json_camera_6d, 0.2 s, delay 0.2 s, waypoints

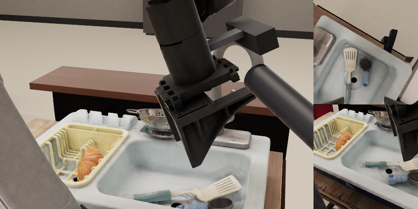R 39 55 536, 35 84 41, 22 36 -91, 74. Camera 392, 0 -93 -37
{"arm": {"position": [0.039, 0.055, 0.536], "rotation": [0.910, -0.409, 0.063, 0.223, 0.356, -0.908], "gripper": 0.074}}

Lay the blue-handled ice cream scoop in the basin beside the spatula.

{"done": true}
